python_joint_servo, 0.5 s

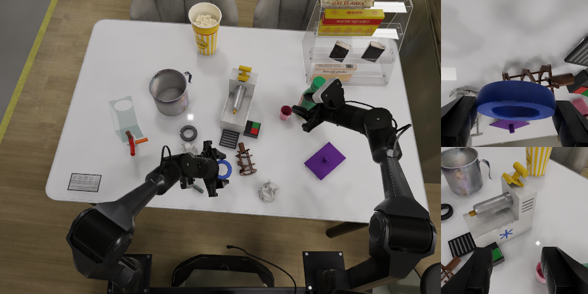R joints -5 102 -83 61 47 -81, 461 -176 241, 55 65 -53, 76 -65 0, 38. L joints -32 100 -58 -40 31 -98, 301 40 100, 27 -51 -82, 96 17 21, 61. Camera 13 40 978, 38 1 -92, 6 -100 1
right.servo_j([-0.090, 1.773, -1.449, 1.065, 0.828, -1.419])
right.gripper.move(0.038)
left.servo_j([-0.557, 1.752, -1.015, -0.698, 0.544, -1.702])
left.gripper.move(0.061)

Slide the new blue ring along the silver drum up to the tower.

left.servo_j([-0.656, 1.714, -1.238, 0.023, 0.668, -1.780])
left.gripper.move(0.049)
